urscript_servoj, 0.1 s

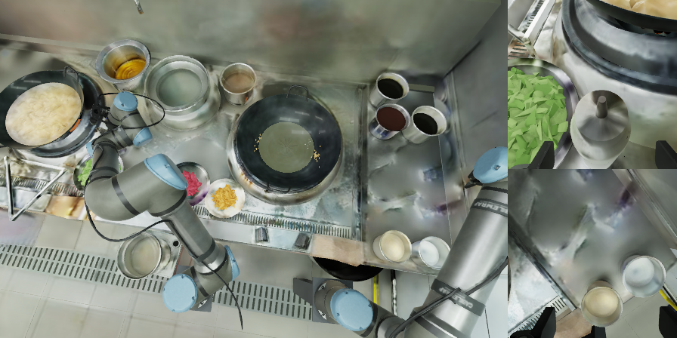R joints -115 -85 -80 -105 90 15, 345 -590 482, 1 -3 -100, -65 -76 1, 88. L joints -53 -128 -86 -35 123 -53, 604 744 169, -7 64 -77, 99 10 0, 87. Camera 109 45 1207, 34 3 -94, 8 -100 0
servoj([-2.0081, -1.4837, -1.3973, -1.8286, 1.5721, 0.2703]) # right
rq_move(0) # right
servoj([-0.9297, -2.2292, -1.5060, -0.6066, 2.1406, -0.9309]) # left
rq_move(1) # left

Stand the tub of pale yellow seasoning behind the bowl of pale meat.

servoj([-0.9810, -2.1382, -1.5157, -0.7157, 2.1594, -0.9867]) # left
